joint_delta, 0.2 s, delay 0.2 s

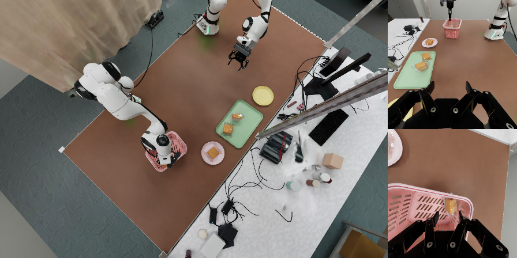R joints -16 5 6 -131 -26 142 6, 535 -661 179, 9 -28 -96, 8 -95 29, 59. L joints 60 50 -91 -134 27 151 47, 475 174 274, 1 -67 -74, -100 -2 1, 89. Camera 724 -554 1405, -14 16 -98, 75 66 0

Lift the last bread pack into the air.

R484482487472495522462499 L500500500500500500500499
